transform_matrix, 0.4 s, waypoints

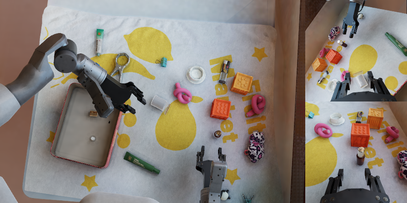R 287 -197 54, 89 3 -45, 4 -100 2, 45. L 372 46 183, -30 -75 -58, -63 62 -47, 37. Camera 146 -32 1366, 20 3 -98, 14 -99 0
right matrix: 0.449 0.040 0.893 0.287 0.036 -0.999 0.027 -0.197 0.893 0.020 -0.450 0.054; gripper: 0.045
left matrix: -0.716 -0.628 -0.303 0.372 -0.223 0.617 -0.754 0.046 0.661 -0.473 -0.582 0.183; gripper: 0.037

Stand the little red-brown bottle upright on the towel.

right matrix: 0.435 -0.083 0.897 0.304 -0.038 -0.997 -0.074 -0.210 0.900 -0.002 -0.437 0.042; gripper: 0.046
left matrix: -0.725 -0.595 -0.348 0.398 -0.188 0.656 -0.731 0.040 0.663 -0.464 -0.588 0.194
